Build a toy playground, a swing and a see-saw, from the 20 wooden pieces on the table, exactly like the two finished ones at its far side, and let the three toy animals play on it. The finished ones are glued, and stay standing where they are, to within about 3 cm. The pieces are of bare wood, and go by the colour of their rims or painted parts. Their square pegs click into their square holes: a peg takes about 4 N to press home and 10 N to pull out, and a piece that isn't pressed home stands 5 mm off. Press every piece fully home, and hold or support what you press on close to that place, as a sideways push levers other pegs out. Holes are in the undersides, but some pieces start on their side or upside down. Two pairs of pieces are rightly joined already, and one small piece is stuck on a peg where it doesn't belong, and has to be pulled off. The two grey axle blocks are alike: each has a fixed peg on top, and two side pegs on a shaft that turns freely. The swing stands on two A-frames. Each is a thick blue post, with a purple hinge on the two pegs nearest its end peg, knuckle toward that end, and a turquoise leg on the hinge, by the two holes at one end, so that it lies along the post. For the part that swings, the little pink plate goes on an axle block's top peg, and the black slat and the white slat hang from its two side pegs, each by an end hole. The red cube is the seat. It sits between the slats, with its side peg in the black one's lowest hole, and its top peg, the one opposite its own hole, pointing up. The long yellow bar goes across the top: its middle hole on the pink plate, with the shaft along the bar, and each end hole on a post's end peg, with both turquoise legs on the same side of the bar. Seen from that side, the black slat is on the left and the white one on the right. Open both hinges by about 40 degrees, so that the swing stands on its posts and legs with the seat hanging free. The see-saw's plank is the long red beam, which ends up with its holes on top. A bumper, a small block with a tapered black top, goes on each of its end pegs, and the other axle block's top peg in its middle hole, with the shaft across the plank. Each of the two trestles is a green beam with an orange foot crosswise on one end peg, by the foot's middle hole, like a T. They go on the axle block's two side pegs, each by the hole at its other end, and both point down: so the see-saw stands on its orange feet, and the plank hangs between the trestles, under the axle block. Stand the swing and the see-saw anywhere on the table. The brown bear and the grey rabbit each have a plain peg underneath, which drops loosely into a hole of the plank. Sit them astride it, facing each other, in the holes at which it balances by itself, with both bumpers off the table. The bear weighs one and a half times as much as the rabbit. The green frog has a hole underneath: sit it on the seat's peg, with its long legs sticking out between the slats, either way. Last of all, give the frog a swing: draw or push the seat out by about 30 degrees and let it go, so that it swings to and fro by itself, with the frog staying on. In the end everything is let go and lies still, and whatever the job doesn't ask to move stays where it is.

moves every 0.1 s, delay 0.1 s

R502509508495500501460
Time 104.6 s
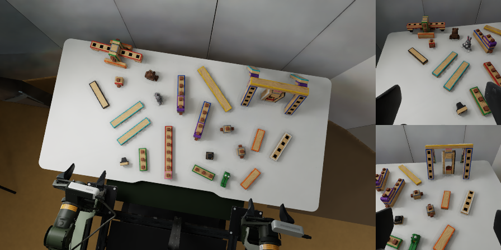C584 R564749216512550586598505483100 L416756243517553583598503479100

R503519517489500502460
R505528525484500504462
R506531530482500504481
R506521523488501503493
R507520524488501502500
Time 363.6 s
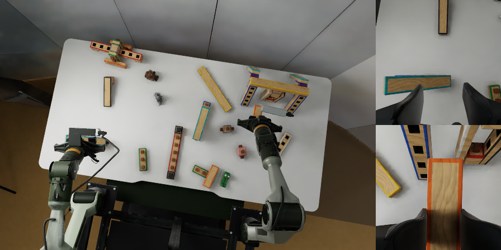C584 R564791293506585552599500488031 L409770269498589545600503499046

R450451530509480496490
R447453527508480496490
R449462520506481497490
R453471513504483497490
R457479509503485497490
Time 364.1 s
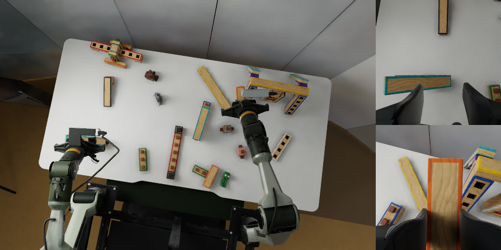C584 R545773306495578563599495514031 L409770269498589545600503499046

R468488505501489498490
R467490503500489498490
R463489502500487498490
R456487502501485497490
R464490501501488498490
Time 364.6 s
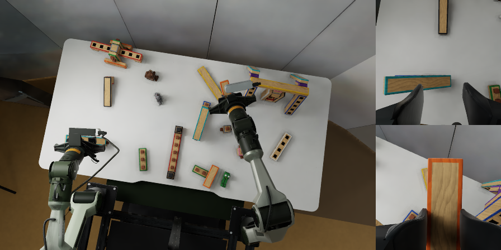C584 R531768309487576563595491531031 L409770269498589545600503499046

R463492499500488498490
R461494497499487497490
R454494496499485497490
R463495495500488498490
R463497493499487498490
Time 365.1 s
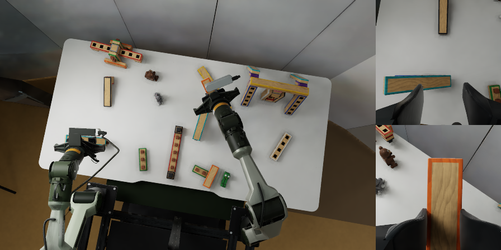C584 R516765310478576562588487546031 L409770269498589545600503499046

R461499491499486497490
R454500489499484496490
R464499490499488497490
R464501487498488497490
R463503485498487497490
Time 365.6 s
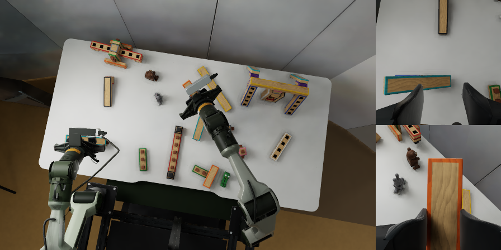C584 R503766308472577558579484559031 L409770269498589545600503499046

R457505483498484496490
R466504485498487497490
R467506483497487497490
R465508480497487497490
R460510477497485496490
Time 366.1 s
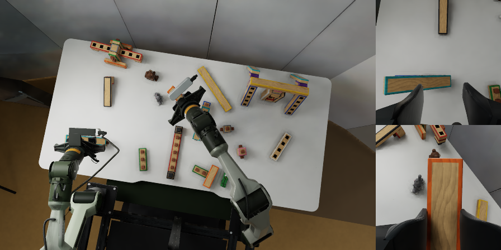C584 R489768303466580550566482573031 L409770269498589545600503499046

R468508481497488497490
R470509479497488497490
R469511477496487497490
R464514473496484496490
R471511476497487497490
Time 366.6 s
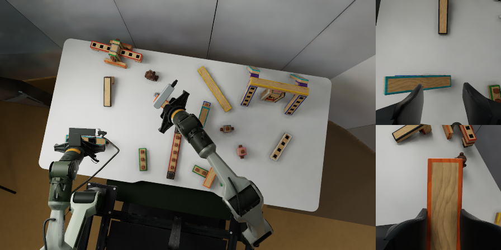C584 R478773297462582542553482583031 L409770269498589545600503499046

R473513474496487496490
R473515473496487496490
R469518469495485495490
R475514474496488497490
R476516472496488496490
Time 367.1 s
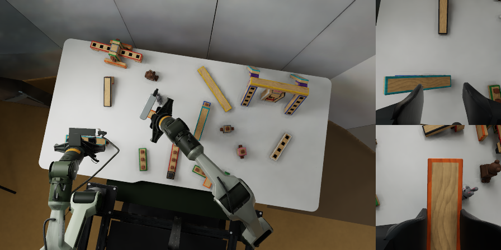C584 R466780287461587531535483592031 L409770269498589545600503499046

R477518470495488496490
R474521466495486495490
R479517471495488496490
R481518471495488496490
R483520470495488496490
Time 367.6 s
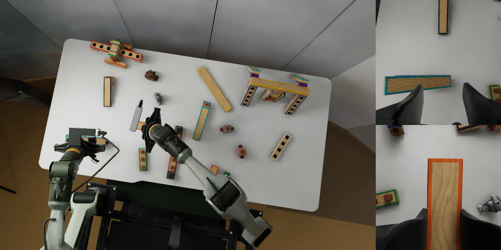C584 R459788278462590522521486597031 L409770269498589545600503499046

R481524466494487495490
R484519470495489496490
R487522469494489495490
R490524469494490495490
R491526469494490494490
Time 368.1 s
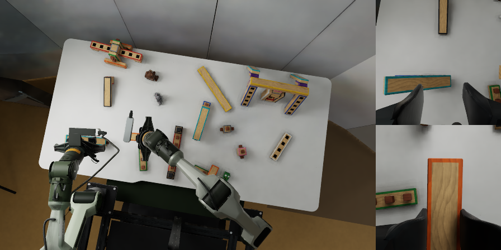C584 R454797269465593511507490599031 L409770269498589545600503499046

R492523471494491495490
R495521476494493496490
R496517482495494497490
R498514486496496498490
R498511487497496498490
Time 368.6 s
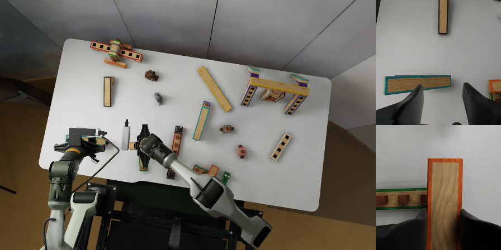C584 R452807261470595503498496600031 L409770269498589545600503499046

R498508487497497498490
R498508487497497499490
R498508488497497499490
R499508489497497499490
R499508489498498499490
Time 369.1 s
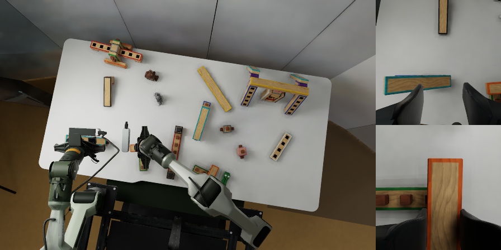C584 R453811260472596501496498600031 L409770269498589545600503499046

R498506489498498499490
R498503491
R498501492
R498500493
R498499494
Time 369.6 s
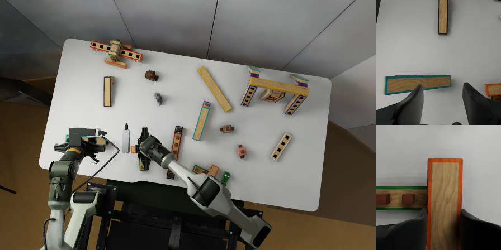C584 R453813258473596500495499600031 L409770269498589545600503499046

R498500493
R498500494
R499500495
R500499498
hold
hold
